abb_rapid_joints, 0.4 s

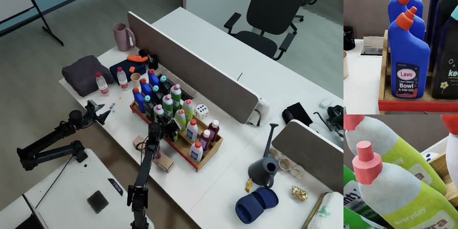R joints 37 103 88 -2 27 46, 495 -40 287, 95 14 -30, -6 -81 -58, 57. L joints -7 27 34 -14 -8 -1, 271 297 287, 99 2 -17, 2 -100 0, 57. Camera 46 -476 1364, 37 37 -85, 71 -70 1
T_ROB_R: MoveAbsJ [36.9,103.3,87.8,-1.6,27.3,45.7], vmax, fine, tool0;
T_ROB_R: g_MoveTo 57.1;
T_ROB_L: MoveAbsJ [-7.4,26.8,33.7,-13.9,-8.4,-0.6], vmax, fine, tool0;
T_ROB_L: g_MoveTo 57.2;

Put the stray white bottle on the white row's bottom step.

T_ROB_R: MoveAbsJ [38.2,99.1,84.2,-2.9,28.6,45.6], vmax, fine, tool0;
T_ROB_R: g_MoveTo 57.7;
T_ROB_L: g_MoveTo 58.0;
